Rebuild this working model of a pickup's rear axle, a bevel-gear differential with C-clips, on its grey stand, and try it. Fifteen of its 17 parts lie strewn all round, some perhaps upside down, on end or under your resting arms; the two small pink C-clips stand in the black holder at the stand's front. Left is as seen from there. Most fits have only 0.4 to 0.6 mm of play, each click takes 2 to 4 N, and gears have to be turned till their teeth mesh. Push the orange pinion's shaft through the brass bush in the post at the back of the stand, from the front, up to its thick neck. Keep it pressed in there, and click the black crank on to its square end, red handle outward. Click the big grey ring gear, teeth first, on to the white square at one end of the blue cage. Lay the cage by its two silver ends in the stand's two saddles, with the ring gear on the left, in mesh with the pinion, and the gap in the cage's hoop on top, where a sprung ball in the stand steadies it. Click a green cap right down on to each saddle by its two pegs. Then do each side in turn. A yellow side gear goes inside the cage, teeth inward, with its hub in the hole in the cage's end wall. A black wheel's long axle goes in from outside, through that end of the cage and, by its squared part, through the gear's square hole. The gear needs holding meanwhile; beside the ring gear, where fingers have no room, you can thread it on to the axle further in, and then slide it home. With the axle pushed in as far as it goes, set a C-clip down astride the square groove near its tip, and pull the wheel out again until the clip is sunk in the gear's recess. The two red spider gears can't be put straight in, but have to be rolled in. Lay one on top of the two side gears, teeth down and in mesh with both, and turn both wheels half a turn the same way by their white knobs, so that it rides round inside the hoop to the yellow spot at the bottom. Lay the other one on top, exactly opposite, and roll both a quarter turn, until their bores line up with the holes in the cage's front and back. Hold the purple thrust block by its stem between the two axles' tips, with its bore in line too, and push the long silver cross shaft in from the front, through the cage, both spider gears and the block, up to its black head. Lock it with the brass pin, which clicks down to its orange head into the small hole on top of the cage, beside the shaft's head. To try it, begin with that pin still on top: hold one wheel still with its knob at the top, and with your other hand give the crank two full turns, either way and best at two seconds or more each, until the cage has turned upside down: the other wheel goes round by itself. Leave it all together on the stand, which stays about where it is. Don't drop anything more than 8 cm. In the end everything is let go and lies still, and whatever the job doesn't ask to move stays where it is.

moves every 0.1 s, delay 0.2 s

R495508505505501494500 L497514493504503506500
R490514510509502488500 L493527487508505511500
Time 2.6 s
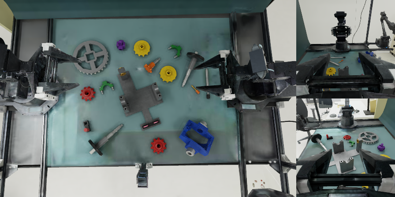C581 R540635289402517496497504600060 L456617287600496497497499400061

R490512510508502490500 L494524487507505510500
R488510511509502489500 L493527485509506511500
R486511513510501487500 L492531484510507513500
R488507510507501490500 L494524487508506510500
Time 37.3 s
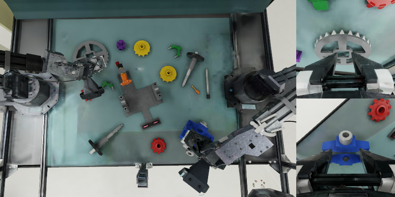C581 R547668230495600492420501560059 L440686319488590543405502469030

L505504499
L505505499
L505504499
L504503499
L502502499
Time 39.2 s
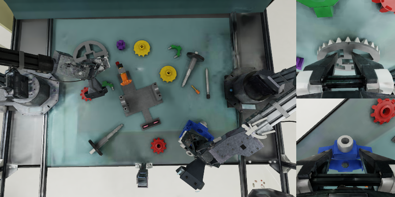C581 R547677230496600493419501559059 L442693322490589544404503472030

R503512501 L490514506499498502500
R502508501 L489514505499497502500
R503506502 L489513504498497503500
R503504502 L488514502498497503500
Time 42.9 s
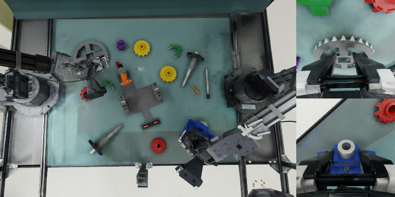C581 R548681231497600494420501559048 L440692320487589543405500469035

L500498501
hold
hold
hold
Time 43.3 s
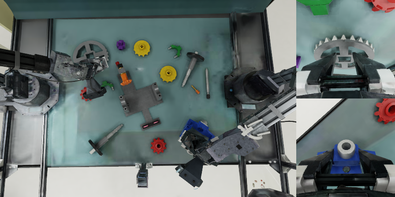C581 R548681231497600494420501559048 L440691320487589543405501470035

L500502502
L499505503
L498507504
L497509504
L497510505
L496511505
L497510505
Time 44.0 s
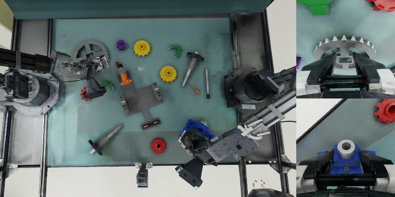C581 R548681231497600494420501559048 L440693321488590543404501471035

L497510505
L497511505
L496511505
L496508503
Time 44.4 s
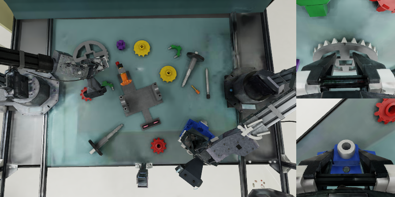C581 R548681231497600494420501559048 L440695322488590543404501471035

L497505502
L497504502
L497503501
L498503501
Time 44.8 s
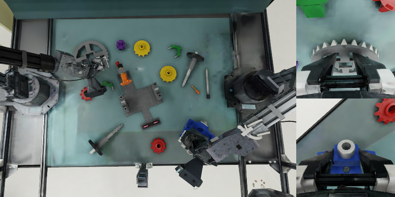C581 R548681231497600494420501559048 L440696323488589543404501471035

L497503501
L498502501
L498502500
L499502500
hold
L499501499500499501474
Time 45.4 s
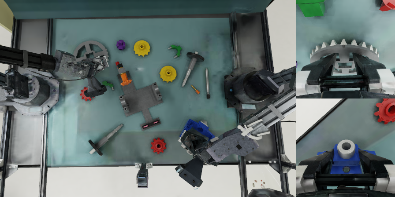C581 R548681231497600494420501559048 L439697324487589543404501470035

L499501499500499501474
L500500499500500501486
L500500499500500500491
L501499500500500500491
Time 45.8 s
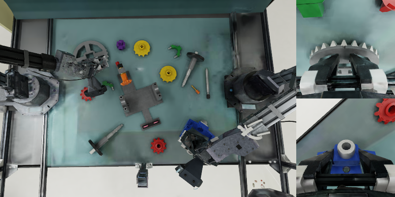C581 R548681230497600494420501559048 L439697324486589543405500470019

L501499500500500500491
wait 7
R499485502499503500489 L499482497
R498470503499507500489 L496464494
R495469506498513501489 L499458486498498494490
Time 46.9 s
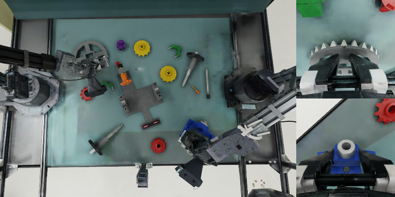C581 R548681231498600494420502560048 L438696323485589542405499469018

R492474507496517502490 L501462479496495490490
R490482510496520501490 L507468478494491486490
R490485512496522501490 L512472479493489484490
R490486512496523501490 L517472480493487481490
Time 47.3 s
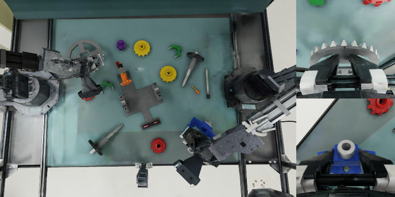C581 R547675233498600493432503574048 L437684317490592538407505463018

R490487511496523501490 L518472480493487481490
R491488512496523501490 L520471480492487480490
R492489513496523500490 L519473481492487481490
R493490513496523500490 L520472481492487480490
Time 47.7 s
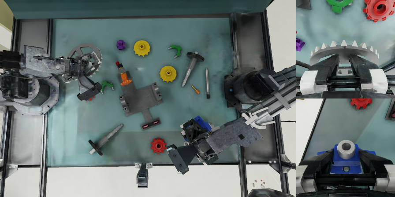C581 R543672237495600491456506590048 L441675311503596529417518447018

R494490514495523500490 L521473481492487480490
R493490514495523500490 L521473480492488480490
R493490514496523500490 L521473480492488480490
R493491514496523500490 L521474480492487480490
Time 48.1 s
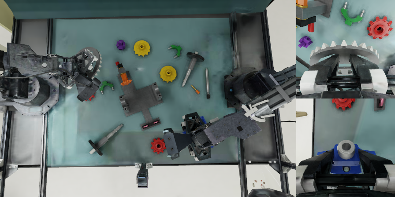C581 R540670241493599488484510598048 L446668305519596521433528431018

R494491513496522500490 L521475480492487480490
R493490513495522500490 L521475480492488480490
R493491514495523500490 L521476480492488480490
R493491514496523500490 L520477481493488480490
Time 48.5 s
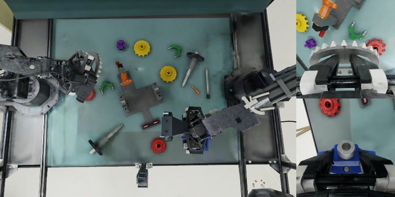C581 R537667246491599486515515598048 L452660297537591516456533416018

R493491514496523500490 L520478481493488480490
R493491514495522500490 L518481481493489480490
R494491514495522500490 L517483481493489481490
R494491514495523500490 L517484481493489481490
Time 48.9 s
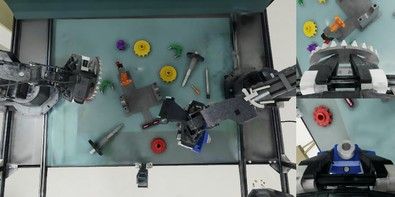C581 R535666250488598485539518590048 L457655292552584516477532408018

R493491513495523500490 L517485481494489482490
R496493509497514500490 L512489487497495487490
R496494508497513500490 L511491487498496489490
R496492508497513501490 L511492489497494489490
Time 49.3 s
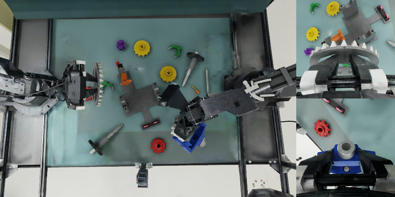C581 R532664254485598484561522576048 L461650286565574518497526403018

R495492509497514501490 L511492487497494489490
R496493507497509501490 L508494490499498492490
R498494505498507501490 L507496492500499494490
R498494505498508501490 L507496493499498494490
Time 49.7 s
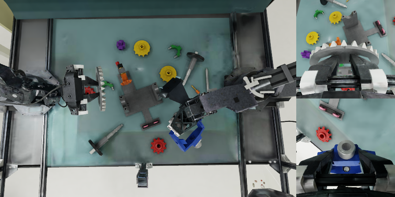C581 R531663257484597484571523566048 L464648283572567521509521403018

R497493505498509501490 L507496492499497494490
R497494506497509501490 L507496492499497494490
R496493506497508501490 L507496492499497493490
R497494505498507501490 L506496493499498494490
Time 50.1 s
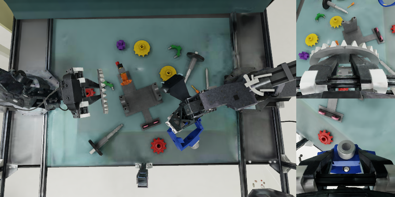C581 R530663258483597483578524558048 L466647280575562523517516403018

R498494503499505501490 L504496495500500496490
R499494502 L503499497
R499494502 L502499497
R499495501 L502499498
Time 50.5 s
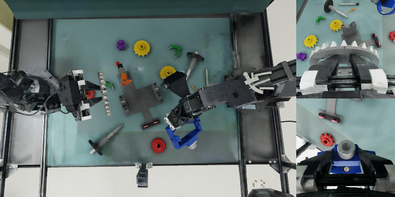C581 R530662259482597483581524554048 L467646279577559524519514403018

R499495502 L501499498
R499495501 L501499498
R499496501 L501499498
hold
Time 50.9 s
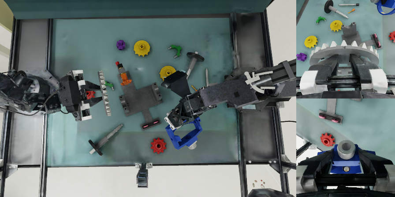C581 R530662259482597483581525553048 L467646279577559524519515403018

hold
hold
R497498504498508500490 L505497494497495494490
R494496509496516500490 L510494488494490488490
R491494512495521500490 L513491482494488484490
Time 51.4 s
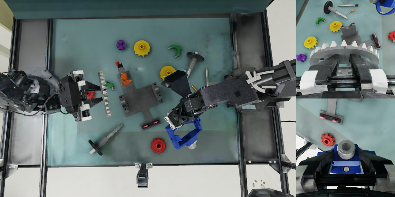C581 R529661260481597483584525548048 L468646278579556525523510403018

R491494513495521499490 L515488482495488483490
R491494512494521499490 L511488489497493488490
R491493512494521499490 L506490495500497494490
R491492512494522500490 L504492500
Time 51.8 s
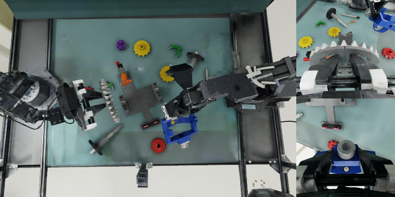C581 R527660264478596483593526525048 L471645272583546531535500406018

R491493512494522500490 L503493501
R491493511494521500490 L502494501
R490493511493521500490 L502494501
R490493511493521500490 L501495501
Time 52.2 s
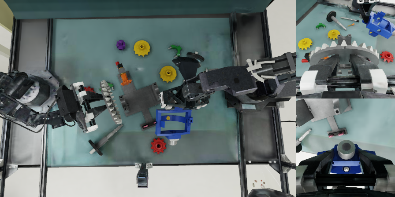C581 R524658270474595483597525492048 L472644272583545532536500407018

R490493513493521500490 L501496501
R490492512493521500490
R490492512493521500490
R490492512493522500490
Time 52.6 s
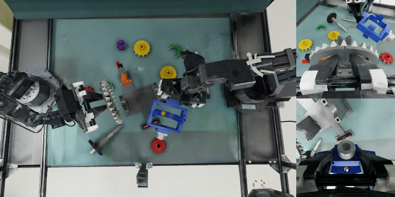C581 R521656275471594483591522464048 L472643272584544532536500407018

R491493511493521499490
R490493512493521500490
R490493512493521500490
R490493512493521500490
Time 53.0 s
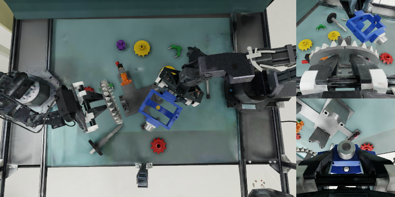C581 R519654279468593484580517442048 L472643272584544532536499407018

R490492513492521500490
R490493512492521500490
R490494513492521499490
R489495512492520499490
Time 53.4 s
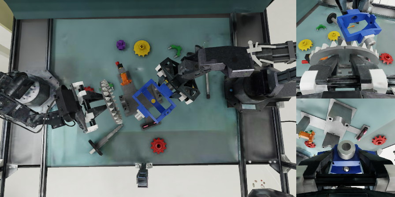C581 R516651284463592485558510419048 L472643272584544532536499407018

R489497511492519499490
R488503506494513499490
R488507501497507499490
R488508498498503500490
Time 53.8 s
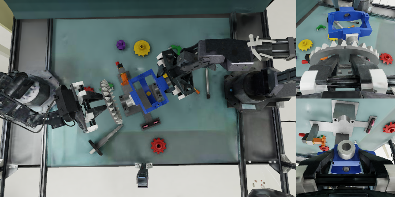C581 R513649288461591486540503409048 L472643272584544532536499407018

R489508497499502500490
R490508497499502499490
R490508497498502499490
R490508496499502499490
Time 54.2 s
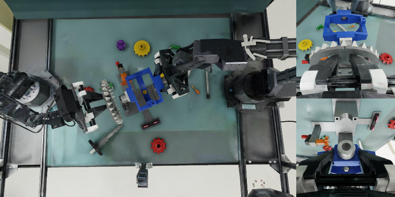C581 R510651288460591486536502407048 L472643272584544532536499407018

R492506496
R495505495
R497504495
R497503496
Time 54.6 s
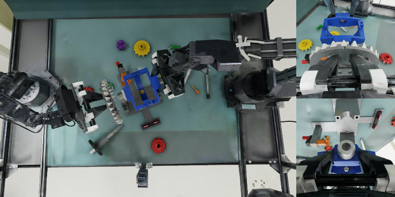C581 R509652288460591487534501406048 L472643272584544532536499407018

R497504496
R497503496
R498503496
R499501498
hold
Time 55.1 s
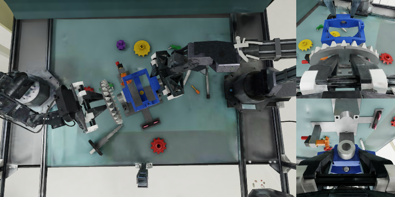C581 R508653287460591486534501406048 L472643272584544532536499407018

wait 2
R499500499499500502490 L503499500
R499501499499500504490 L505499502
R500502500499500503490 L506498502
R503503500 L507499503501500501490
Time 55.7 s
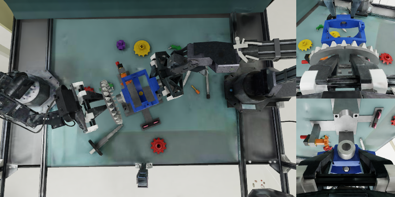C581 R507653287458590486534501406048 L473643272584544531536499407018

R504501501 L508500504
R504501501 L507500503
R504501501 L504501503
R503500502 L502502502
